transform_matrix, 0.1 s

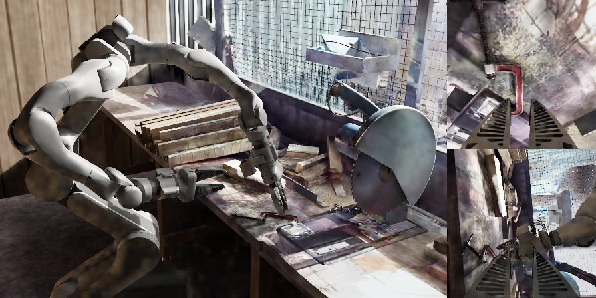R 330 -213 167, 91 41 -10, 13 -4 99, 44. L 550 -197 34, 32 -16 -93, 44 90 0, 39. Camera 116 -1760 842, 13 93 -34, 99 -14 0
right matrix: -0.403 0.131 0.906 0.330 0.911 -0.044 0.411 -0.213 0.094 0.990 -0.101 0.167; gripper: 0.044
left matrix: -0.836 0.444 0.321 0.550 0.416 0.896 -0.156 -0.197 -0.357 0.003 -0.934 0.034; gripper: 0.039

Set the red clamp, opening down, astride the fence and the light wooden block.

right matrix: -0.402 0.131 0.906 0.330 0.911 -0.043 0.410 -0.213 0.093 0.990 -0.102 0.167; gripper: 0.046
left matrix: -0.842 0.441 0.311 0.549 0.414 0.898 -0.151 -0.196 -0.346 0.001 -0.938 0.018; gripper: 0.038
